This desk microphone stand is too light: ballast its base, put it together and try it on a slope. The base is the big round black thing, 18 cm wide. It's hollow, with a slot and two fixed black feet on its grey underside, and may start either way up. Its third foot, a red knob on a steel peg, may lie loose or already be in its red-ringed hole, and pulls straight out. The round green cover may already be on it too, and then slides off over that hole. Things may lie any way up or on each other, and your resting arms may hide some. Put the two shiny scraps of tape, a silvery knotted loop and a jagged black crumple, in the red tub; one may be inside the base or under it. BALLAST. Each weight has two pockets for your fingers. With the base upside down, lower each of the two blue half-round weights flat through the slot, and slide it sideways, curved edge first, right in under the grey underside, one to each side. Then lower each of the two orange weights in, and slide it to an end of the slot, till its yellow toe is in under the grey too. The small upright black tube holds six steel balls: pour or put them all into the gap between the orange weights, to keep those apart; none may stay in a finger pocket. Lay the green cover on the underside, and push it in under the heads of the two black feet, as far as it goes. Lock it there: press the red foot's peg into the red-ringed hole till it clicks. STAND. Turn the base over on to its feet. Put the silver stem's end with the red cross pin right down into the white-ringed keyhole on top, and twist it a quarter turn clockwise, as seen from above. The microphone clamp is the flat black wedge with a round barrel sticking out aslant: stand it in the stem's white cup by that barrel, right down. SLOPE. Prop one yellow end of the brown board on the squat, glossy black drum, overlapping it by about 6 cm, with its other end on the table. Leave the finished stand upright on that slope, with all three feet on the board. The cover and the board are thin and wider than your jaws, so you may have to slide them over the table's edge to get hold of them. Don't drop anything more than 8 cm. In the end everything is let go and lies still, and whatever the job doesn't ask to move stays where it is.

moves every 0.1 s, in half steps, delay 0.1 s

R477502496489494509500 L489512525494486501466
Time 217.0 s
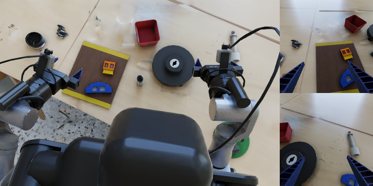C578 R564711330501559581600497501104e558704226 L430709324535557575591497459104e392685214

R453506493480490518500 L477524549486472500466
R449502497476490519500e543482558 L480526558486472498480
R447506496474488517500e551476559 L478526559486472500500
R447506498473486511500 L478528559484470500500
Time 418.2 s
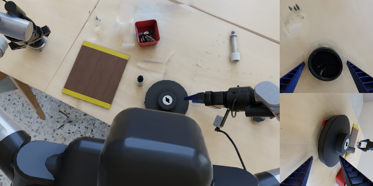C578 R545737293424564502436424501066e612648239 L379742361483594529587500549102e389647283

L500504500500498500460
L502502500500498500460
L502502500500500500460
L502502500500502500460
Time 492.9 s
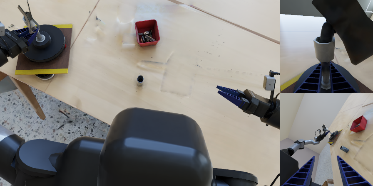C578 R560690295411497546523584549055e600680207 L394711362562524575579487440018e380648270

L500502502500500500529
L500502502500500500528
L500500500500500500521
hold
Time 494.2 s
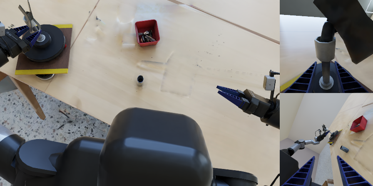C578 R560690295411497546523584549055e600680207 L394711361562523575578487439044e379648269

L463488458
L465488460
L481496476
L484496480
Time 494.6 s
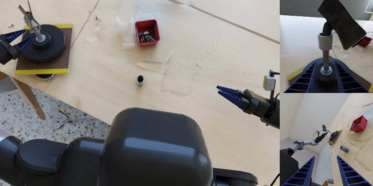C578 R560690295411497546523584549055e600680207 L387709354562524575579488439044e377646266

L481492474
L475492475
L488498485
L491498489
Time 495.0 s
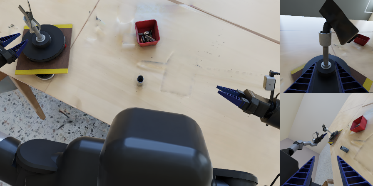C578 R560690296411497546523584549055e600680207 L384707350562523575578487439044e375644264

L489496487
L489498487
L489498489
L489496491
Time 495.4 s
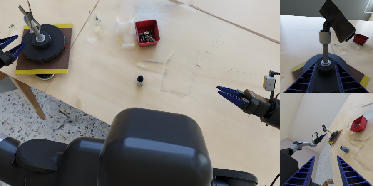C578 R560690295411497546523584549055e600680207 L383707347562523575578487439044e375644263

L489498493
L491498493
L491498493
L493498493
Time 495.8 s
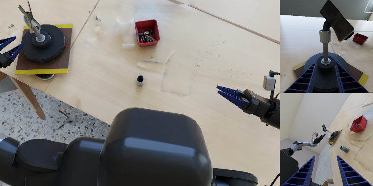C578 R560690295411497546523584549055e600680207 L381706346562523575578487439044e375644262

L496500496
hold
hold
hold
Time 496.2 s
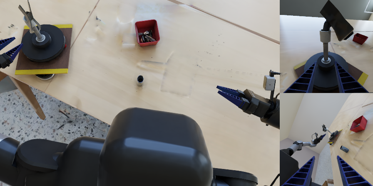C578 R560690295411497546523584549055e600680207 L381706345562523575579487439044e375643262

hold
hold
hold
hold
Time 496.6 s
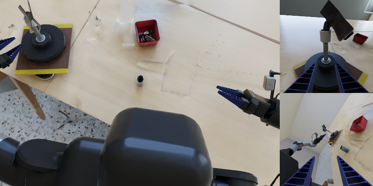C578 R560690296411497546523584549055e600680207 L381706345562523575579487439044e375644262

hold
hold
hold
hold
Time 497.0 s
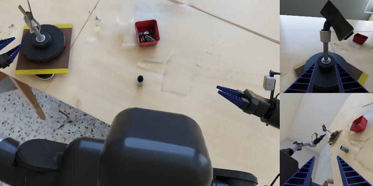C578 R560690296411497546523584549055e600680207 L380706345562523575579487439044e375644262

hold
hold
hold
hold
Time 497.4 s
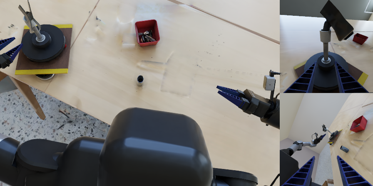C578 R560690296411497546523584549055e600680207 L380706345562523575579487439044e375644262

done
